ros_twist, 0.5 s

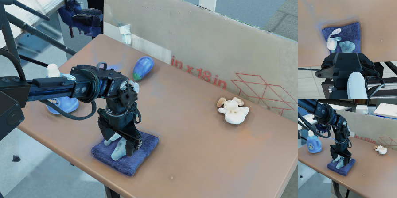R 246 -7 59, 2 0 -100, -9 -100 0, 50. Camera -102 -314 655, 57 39 -72, 57 -82 0

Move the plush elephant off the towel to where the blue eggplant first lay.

twist: {linear: {x: 0.000, y: 0.000, z: -0.031}, angular: {x: 0.01, y: -0.04, z: 0.01}}
gripper: {position: 0.009}
